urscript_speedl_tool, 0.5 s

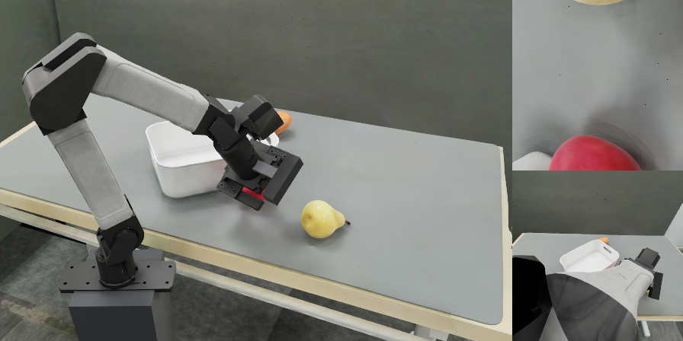R -19 600 866, 34 84 43, -54 55 -64, 74. Camera 666, 0 56 83, 100 1 0

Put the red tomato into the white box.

speedl(in_tool([-0.001, -0.002, 0.038, 0.00, 0.00, 0.00]), a=5)
rq_move(1)
